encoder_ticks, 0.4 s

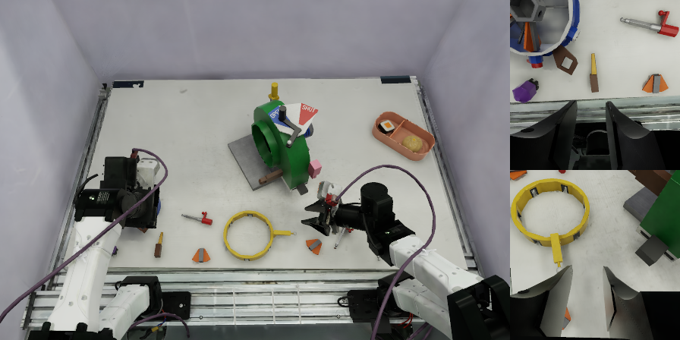R joints 20 57 15 18 -48 -23, 208 -102 103, 32 90 -29, 95 -31 8, 33. L joints -2 54 54 -65 0 4, 181 302 152, 42 -2 -91, -9 -100 -2, 31. Camera -165 18 971, 51 2 -86, -1 -100 -2
2273,2696,2215,2250,1504,1787,33,2027,2666,2667,1307,2050,2097,31

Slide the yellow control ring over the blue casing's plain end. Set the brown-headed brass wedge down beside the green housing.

2273,2839,2177,2397,1371,1740,34,2070,2650,2528,1323,2058,2110,32
